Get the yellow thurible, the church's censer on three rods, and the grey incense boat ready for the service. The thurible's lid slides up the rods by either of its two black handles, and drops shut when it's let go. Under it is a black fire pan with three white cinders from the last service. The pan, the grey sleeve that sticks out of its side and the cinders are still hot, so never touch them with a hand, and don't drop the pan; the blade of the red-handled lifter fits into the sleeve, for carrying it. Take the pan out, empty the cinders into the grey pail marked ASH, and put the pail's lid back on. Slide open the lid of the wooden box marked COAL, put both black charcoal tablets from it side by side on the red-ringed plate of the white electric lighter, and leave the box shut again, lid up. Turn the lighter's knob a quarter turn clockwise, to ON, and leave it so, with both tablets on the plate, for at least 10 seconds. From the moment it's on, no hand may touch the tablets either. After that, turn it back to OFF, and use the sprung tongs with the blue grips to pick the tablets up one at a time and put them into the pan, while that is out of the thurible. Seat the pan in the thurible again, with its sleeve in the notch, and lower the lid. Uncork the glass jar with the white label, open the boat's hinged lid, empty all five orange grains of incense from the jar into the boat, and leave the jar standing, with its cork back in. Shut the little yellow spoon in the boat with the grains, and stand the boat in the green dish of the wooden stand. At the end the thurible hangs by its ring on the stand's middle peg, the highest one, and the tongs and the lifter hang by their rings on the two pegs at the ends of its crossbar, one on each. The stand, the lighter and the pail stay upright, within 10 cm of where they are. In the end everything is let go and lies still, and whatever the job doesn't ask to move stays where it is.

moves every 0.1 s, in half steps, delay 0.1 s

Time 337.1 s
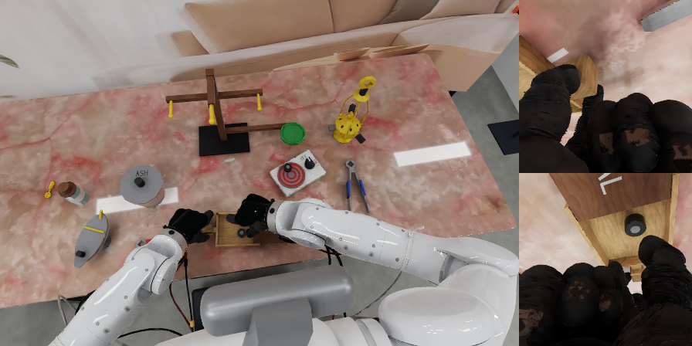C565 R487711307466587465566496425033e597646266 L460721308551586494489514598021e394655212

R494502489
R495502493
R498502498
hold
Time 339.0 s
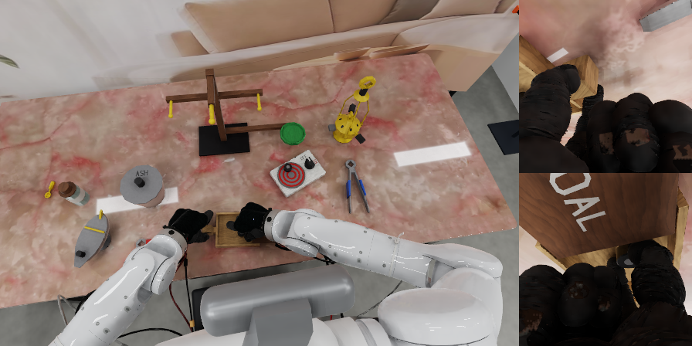C565 R486723306464587465565496424020e594650265 L459721308551586494489514598021e394655212

R503504496498500500482
R503480496
R503454496
R497438504
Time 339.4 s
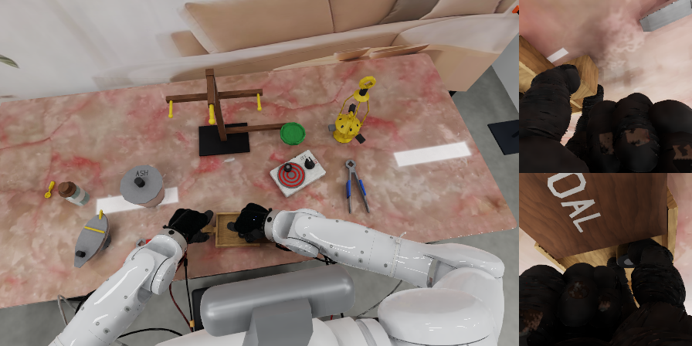C565 R486718305465586463565494424020e595649265 L459721308551586494489514598021e394655212

R499436508
R499460506
R499484506
hold
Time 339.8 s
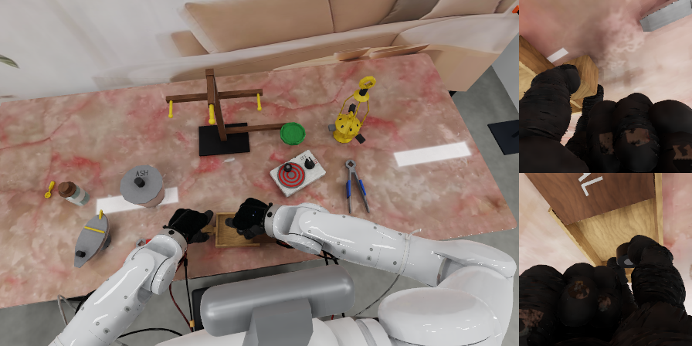C565 R486712305465586464565495424020e597646266 L459721308551586494489514598021e394655212

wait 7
R519498519500498500490
R539498538500496500490
R554498557502496498490
R556498557502494498490
